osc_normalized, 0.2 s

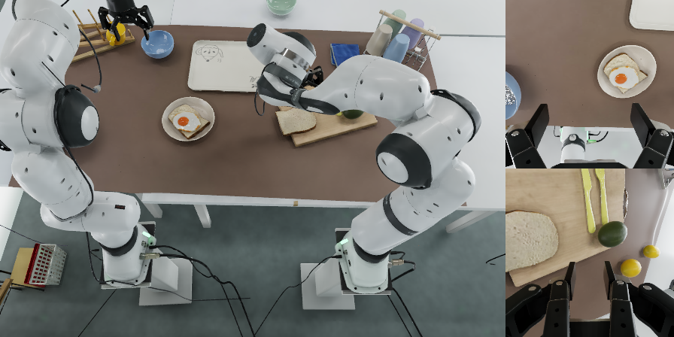R 447 -217 192, 14 -57 -81, 18 -79 59, 34. L 531 363 316, -13 -3 -99, 5 -100 2, 88. Camera -289 -27 1125, 43 1 -90, 3 -100 1

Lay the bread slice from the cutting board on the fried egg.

[-0.052, 0.139, -0.105, -0.096, -0.033, 0.045, 0.23, 0.000, 0.000, 0.000, 0.000, 0.000, 0.000, -1.00]
